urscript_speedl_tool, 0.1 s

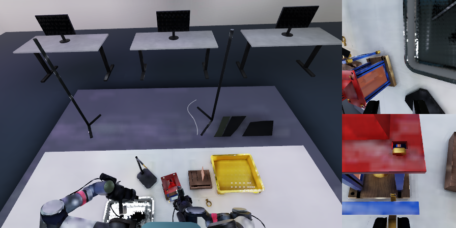R 25 1230 356, -21 73 65, 95 0 30, 7. L -267 1127 327, 57 82 0, -82 57 1, 29. Camera 1337, -2 73 69, 100 3 0

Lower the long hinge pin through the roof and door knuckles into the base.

speedl(in_tool([-0.005, 0.008, -0.005, -0.01, -0.01, 0.02]), a=5) # right
rq_move(255) # right
speedl(in_tool([0.000, 0.000, 0.000, 0.00, 0.00, 0.00]), a=5) # left
rq_move(89) # left
